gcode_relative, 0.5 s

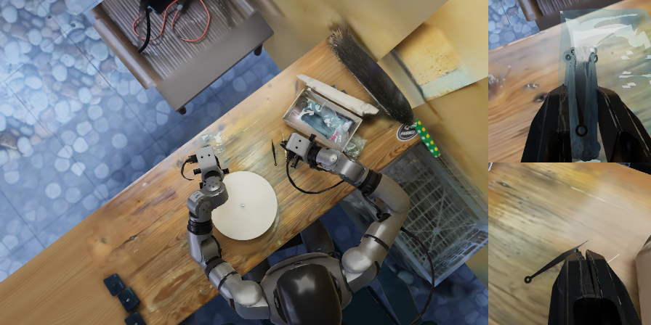R 357 -83 68, 52 56 -65, 73 -68 -1, 2. L 390 141 44, 62 -1 -78, -3 -100 -1, 20. Camera 291 63 1175, 5 -2 -100, -30 -95 0

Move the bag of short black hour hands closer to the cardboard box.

T1 G91 G1 X0.0 Y0.0 Z0.0 A0.0 B0.0 C0.0 S2.0
T2 G91 G1 X1.0 Y-66.9 Z0.5 A0.1 B-0.3 C9.4 S14.0
